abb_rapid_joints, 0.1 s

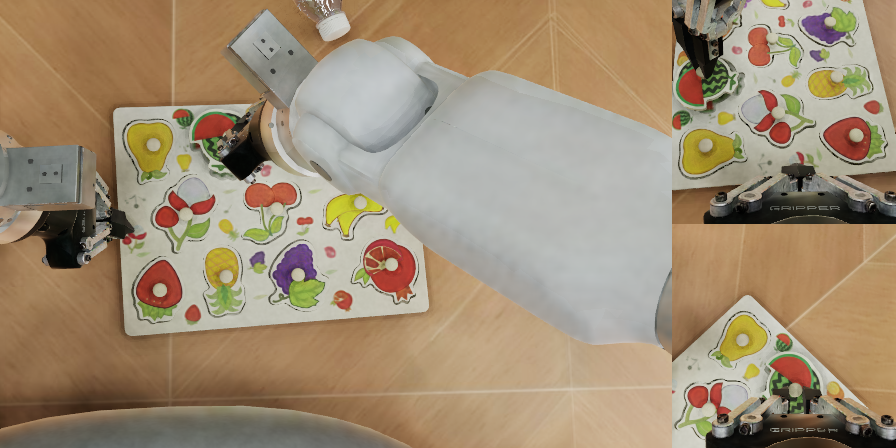R joints -13 79 -84 41 76 -24 -6, 509 -60 33, 21 24 -95, 74 -68 -1, 12. L joints 31 -74 42 -40 2 5 43, 422 35 18, -1 -43 -91, -100 2 0, 0. Camera 300 -4 846, 15 -19 -97, -3 -98 18
T_ROB_R: MoveAbsJ [-13.2,78.7,-84.0,40.8,76.3,-23.9,-5.8], vmax, fine, tool0;
T_ROB_R: g_MoveTo 11.8;
T_ROB_L: MoveAbsJ [30.6,-74.4,41.6,-40.0,2.2,5.0,42.8], vmax, fine, tool0;
T_ROB_L: g_MoveTo 0.0;

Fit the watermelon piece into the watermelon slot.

T_ROB_R: MoveAbsJ [-13.5,78.9,-84.2,40.5,76.2,-23.8,-5.6], vmax, fine, tool0;
T_ROB_R: g_MoveTo 7.0;
T_ROB_L: MoveAbsJ [30.8,-74.4,41.7,-39.8,2.2,5.0,42.6], vmax, fine, tool0;
